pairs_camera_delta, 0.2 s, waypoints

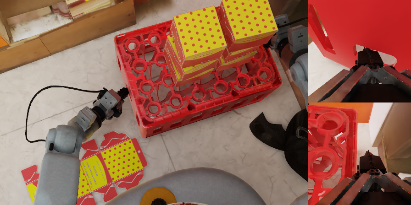R 335 -243 1254, -20 -56 80, 95 -33 1, 0. L -74 -51 1308, 60 -54 59, 71 70 -8, 0. Camera 1365, 0 -21 -98

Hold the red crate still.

R: position x=+12 y=-6 z=-1 rotation rx=+0.2 ry=+0.4 rz=+0.2 | L: position x=+16 y=-3 z=+13 rotation rx=-0.2 ry=+0.1 rz=+0.8
